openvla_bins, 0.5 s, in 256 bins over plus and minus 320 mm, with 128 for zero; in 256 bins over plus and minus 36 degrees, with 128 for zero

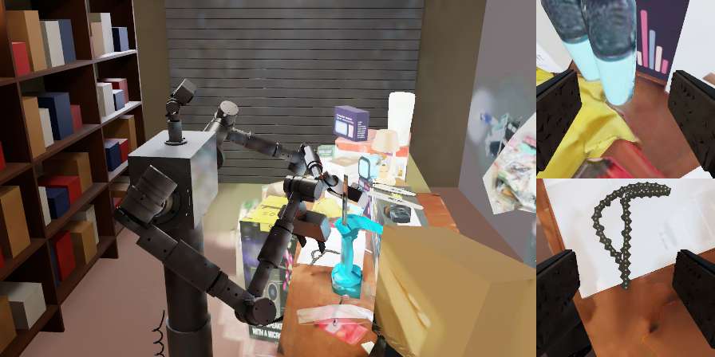R 145 216 1476, 28 67 69, 83 19 -52, 61. L 338 91 1756, 46 32 83, 75 35 -55, 56. Base. Head 12 42. Camera 781, 0 -94 -34

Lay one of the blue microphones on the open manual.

128 128 128 128 128 128 195 128 129 134 133 124 115 182 128 128 128 128 128
